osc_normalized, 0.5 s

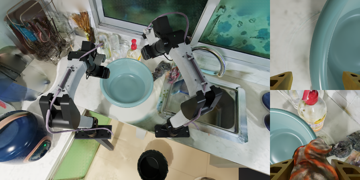R 338 -86 302, 52 28 -81, 47 -88 0, 43. L 291 183 176, 33 -17 -93, -25 -96 9, 61. Camera -190 -3 849, 49 -1 -87, -1 -100 1

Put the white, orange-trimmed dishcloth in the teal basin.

[-0.323, 0.560, -0.507, -0.057, 0.093, 0.125, 1.00, 0.085, 0.718, 0.288, 0.001, 0.003, 0.005, -0.29]
